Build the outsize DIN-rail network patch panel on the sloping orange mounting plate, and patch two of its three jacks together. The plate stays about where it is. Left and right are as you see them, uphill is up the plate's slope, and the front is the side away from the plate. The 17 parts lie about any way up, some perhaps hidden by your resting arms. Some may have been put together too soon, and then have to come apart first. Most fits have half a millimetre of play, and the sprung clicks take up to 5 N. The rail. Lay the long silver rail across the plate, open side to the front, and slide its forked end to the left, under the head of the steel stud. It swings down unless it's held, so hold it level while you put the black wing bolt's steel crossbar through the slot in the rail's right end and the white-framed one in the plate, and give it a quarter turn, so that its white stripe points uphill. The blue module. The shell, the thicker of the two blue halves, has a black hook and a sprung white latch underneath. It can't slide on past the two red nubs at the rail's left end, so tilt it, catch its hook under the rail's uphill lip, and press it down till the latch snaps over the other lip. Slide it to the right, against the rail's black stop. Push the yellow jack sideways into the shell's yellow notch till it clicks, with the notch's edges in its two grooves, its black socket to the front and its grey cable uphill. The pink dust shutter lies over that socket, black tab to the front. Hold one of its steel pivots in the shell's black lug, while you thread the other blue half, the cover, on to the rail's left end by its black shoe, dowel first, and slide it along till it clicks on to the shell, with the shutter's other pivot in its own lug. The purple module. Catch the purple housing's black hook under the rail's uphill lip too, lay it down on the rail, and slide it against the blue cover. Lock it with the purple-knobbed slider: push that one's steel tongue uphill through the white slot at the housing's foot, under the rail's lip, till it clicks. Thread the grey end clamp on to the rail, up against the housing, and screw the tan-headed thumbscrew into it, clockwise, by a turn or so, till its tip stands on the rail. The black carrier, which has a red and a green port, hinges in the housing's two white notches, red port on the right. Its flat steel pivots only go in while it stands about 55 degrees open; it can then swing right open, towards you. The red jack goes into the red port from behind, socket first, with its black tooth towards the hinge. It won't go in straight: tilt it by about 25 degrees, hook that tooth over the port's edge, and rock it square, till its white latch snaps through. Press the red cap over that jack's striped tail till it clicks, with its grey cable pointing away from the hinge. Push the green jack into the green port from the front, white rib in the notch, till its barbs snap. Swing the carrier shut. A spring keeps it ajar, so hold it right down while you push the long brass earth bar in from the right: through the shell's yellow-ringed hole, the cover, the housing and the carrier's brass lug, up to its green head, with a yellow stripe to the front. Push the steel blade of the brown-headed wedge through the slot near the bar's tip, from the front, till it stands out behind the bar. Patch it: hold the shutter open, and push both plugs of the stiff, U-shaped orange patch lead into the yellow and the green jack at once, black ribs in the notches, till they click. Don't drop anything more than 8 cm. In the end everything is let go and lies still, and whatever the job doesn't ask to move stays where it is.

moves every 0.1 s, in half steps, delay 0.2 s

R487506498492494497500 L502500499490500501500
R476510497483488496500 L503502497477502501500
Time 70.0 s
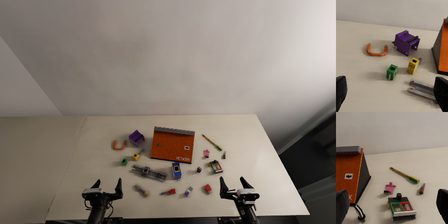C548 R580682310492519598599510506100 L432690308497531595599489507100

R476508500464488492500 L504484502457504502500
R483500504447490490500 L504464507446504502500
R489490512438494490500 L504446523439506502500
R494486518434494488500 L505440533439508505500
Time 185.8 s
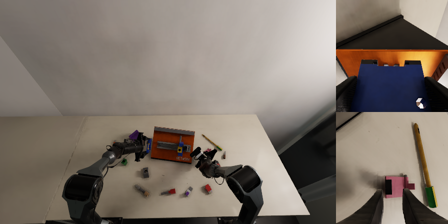C548 R566723361522565573565435539023 L475701361557567547510437577076

R498516510
R498518510
R498518510
R497514505
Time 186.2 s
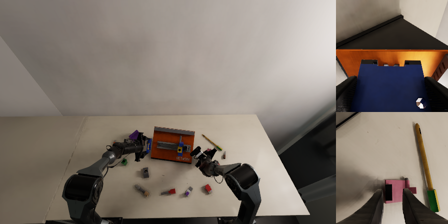C548 R567724362522565573565435539023 L475701361557567547510437577076

R496508501
R495506497
R495506497
R495506497
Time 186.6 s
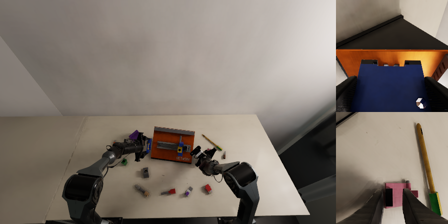C548 R567726364522565573565435539023 L475701361557567547510437577076

R495506497
R495504497
R497502497
hold
hold
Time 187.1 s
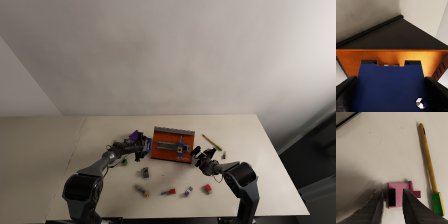C548 R566726364521566572566436540023 L475701361557567547510437577076

hold
R500500500500500500477
R500500500500500500477
R500500500500500500490
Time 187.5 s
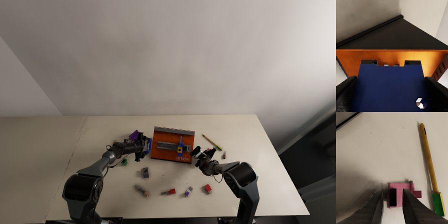C548 R566726364521566572566436540017 L475701361557567547510437577076

R500500500500500500494
R500500500502500499494
R500500500500500500494
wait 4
R500490500 L505506506
R500480500 L512514511
R497462500501504507494 L527522516
R493446501503508516494 L540530521
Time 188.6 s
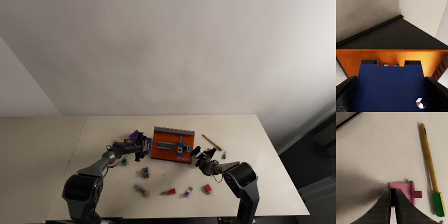C548 R566726364521566572566436540007 L475701361557567547509437577076

R477436501504516544494 L540524519
R466436500505524570494 L533516514
R451428498504528591494 L521508509
R442422497504532602494 L511506506
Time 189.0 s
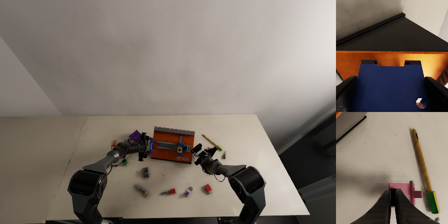C548 R564719363516568571575445537007 L479705364557567548509437577076

R460402503508538601494 L507506505
R484386509514544596494 L507506505
R468404478494536603494 L507506505
R442432445474522614494 L505506503
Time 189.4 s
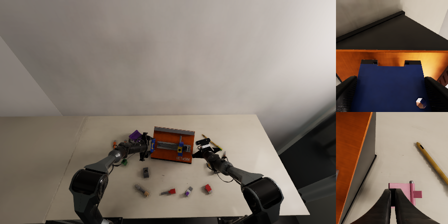C548 R557707363493569572598490519007 L480705364557567548509437577076

R447464419463518613494 L505504503
R468484411452526607494 L504502502
R491486413451534597494
R496478419450540595494
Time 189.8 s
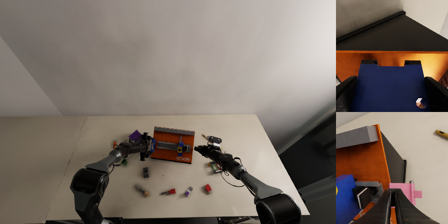C548 R551697356466565568588547499007 L481706365557567548509437577076

R490470421452538594494
R487462424450538595494
R483456425452536594494
R481450426452534594494
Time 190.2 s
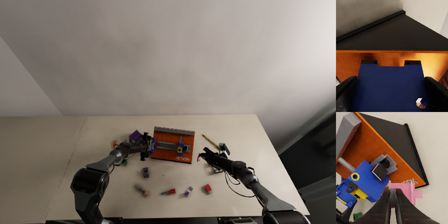C548 R551694343449561560550578463007 L481706365557567548509437577076

R483454441461524578494
R485458455471518562494
R488470474484510537494
R491480487494504521494
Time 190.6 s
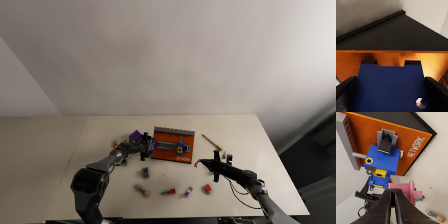C548 R550689334436551557508579439007 L481706365557567548509437577076

R493486495501502510494
R496488498502500506494
R496490498
R495490497
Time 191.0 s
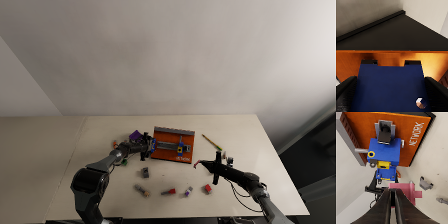C548 R549686331432546557494574433007 L481706365557567548509437577076

R496490498
R499494498
hold
hold
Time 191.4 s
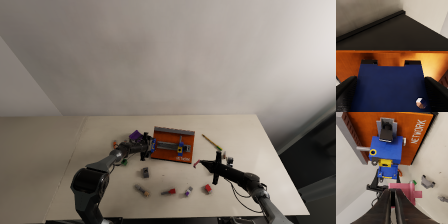C548 R549685331431544557493574433007 L481706365557567548509437577076

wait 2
L503500500
L508500501499502498490
L511500501
L513500500
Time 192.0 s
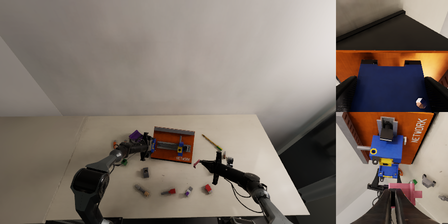C548 R549685331431544557493574433007 L481706365557567548509437577076

L511500498
L507500496
L506500498
L503500497
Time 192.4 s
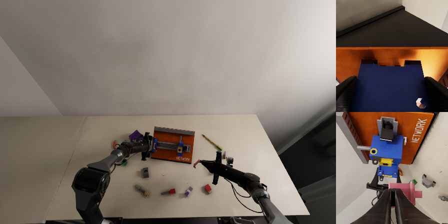C548 R549685331431544557493574434007 L483706365558567547510437577076

L503500497
L505500496
L503500497
hold
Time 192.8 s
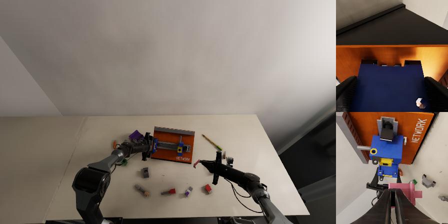C548 R549685331431544557493574434007 L484706365558567547511437577076

L506500498
L507500496
L507500496
L507498496
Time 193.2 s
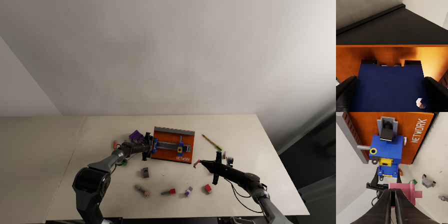C548 R549685331431544557493574434007 L484706365557567547511437577076

L507498496
L507500496
L507500496
L507500496
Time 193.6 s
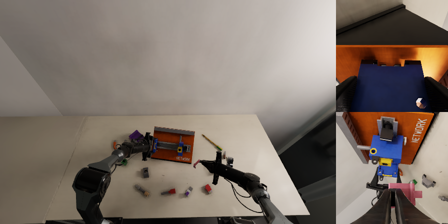C548 R549685331431544557493574434007 L484706365557567547510437577076

L507500496
L507500496
L506500498
L507500496
L507500496
L507500496
L507500496
L503498495
L500498494
L500498494
L502500496
L502500496
L500498494
L502498496
L502500496
L502500496
L502500496
L502500496
L502500496
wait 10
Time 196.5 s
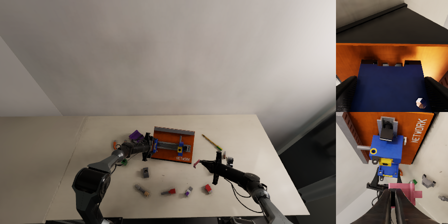C548 R549685331431544557493574434007 L484706364558567547509438578076

hold
L498498501
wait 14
L500498503
L500498506
L500498506
L500498506
L501498504
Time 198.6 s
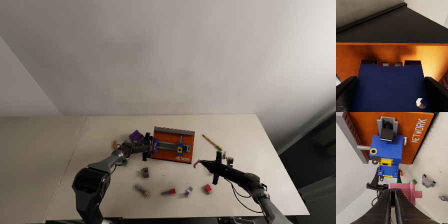C548 R549685331431544557493574434007 L484706364558567547510438578076

L501498504
L500498506
L500498503
L500498503
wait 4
L503502500
L504504499
L504504499
L504504499
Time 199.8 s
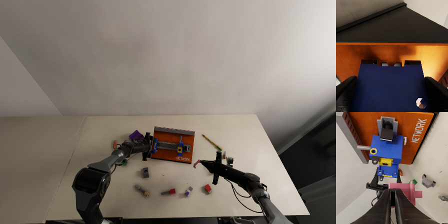C548 R549685331431544557493574434007 L484706364558567547510438578076

L503504497
L503504497
L503504497
L502504499
L502504499
hold
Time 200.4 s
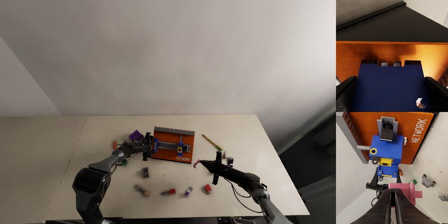C548 R549685331431544557493574434007 L485705364558567547509438578076

hold
hold
hold
hold
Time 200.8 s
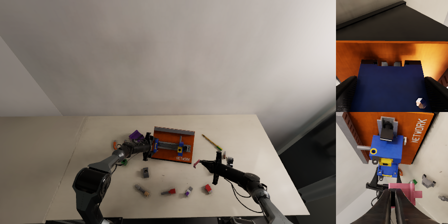C548 R549685331431544557493574434007 L485705364558567547510437577076

hold
L513502497
L529502497
L524502498
L526502496
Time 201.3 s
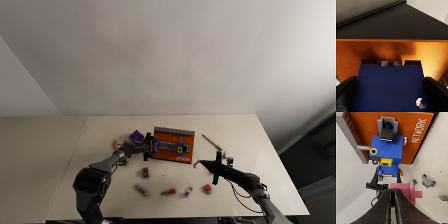C548 R549685331431544557493574434007 L486706364558567547510437577076

L524500498
L527500498
L518502500
L516502500
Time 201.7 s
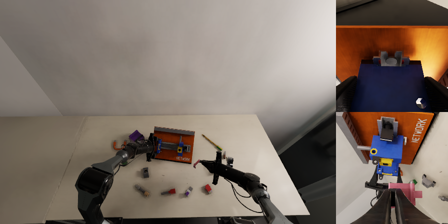C548 R549685331431544557493574434007 L490706363558567547510437577076

L513502500499500498490
L516500500
L516500500
L516502500
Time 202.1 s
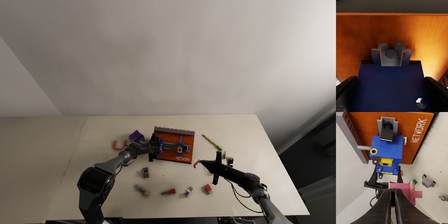C548 R549685331431544557493574434007 L493706363558567547510437577076

L511500501
L506500500
hold
hold
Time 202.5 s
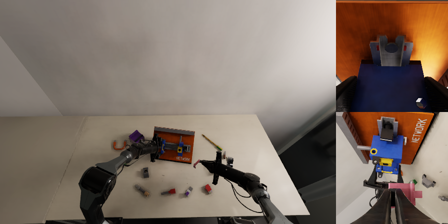C548 R549685331431544557493574434007 L496706363559567546511437577076

hold
L513502500
L527500498
L524502498
L524502498
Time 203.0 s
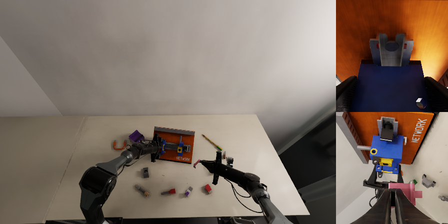C548 R549685331431544557493574434007 L497706363559567546511437577076

L524502498
L526500499
L517500498
L513502500
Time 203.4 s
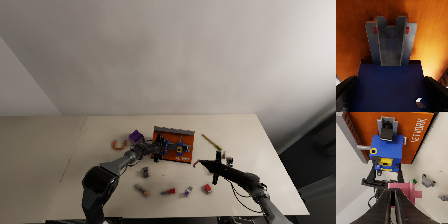C548 R549685331431544557493574434007 L501706362559567546511437577076

L513502500
L516500500
L516500500
L516502500
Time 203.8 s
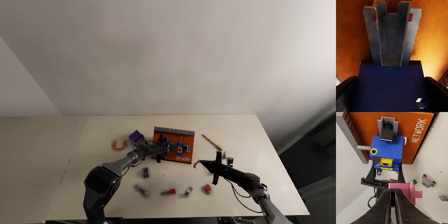C548 R549685331431544557493574434007 L505706362559567546510437577076

L508502501
hold
hold
hold
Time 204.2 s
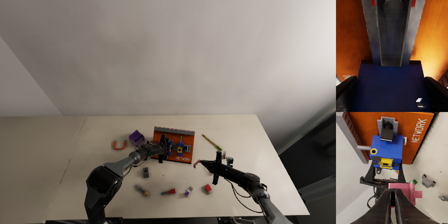C548 R549685331431544557493574434007 L508706361559566546510438577076

hold
hold
L498500501500498503517
L498502501500498503517
L498500501501500502515
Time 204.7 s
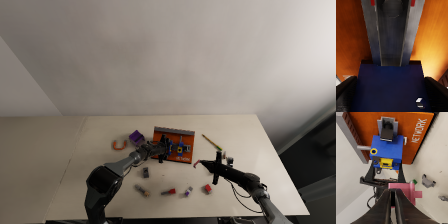C548 R549685331431544557493574434007 L508706361559567546510438577076

hold
hold
hold
hold
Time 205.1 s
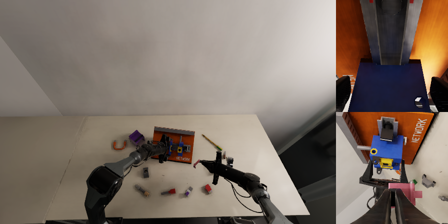C548 R549685331431544557493574434007 L508705361559567546511437577092

hold
hold
hold
hold
